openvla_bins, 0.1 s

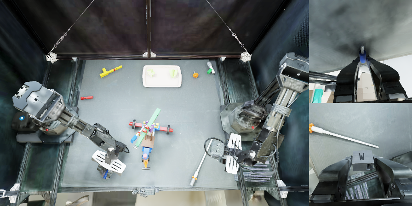R 286 214 851, -28 16 95, 22 -95 22, 37. L -228 340 898, -23 76 60, 90 41 -17, 12. Camera 974, 2 -41 -91

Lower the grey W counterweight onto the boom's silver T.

126 127 126 136 117 126 0 128 128 128 128 128 128 0
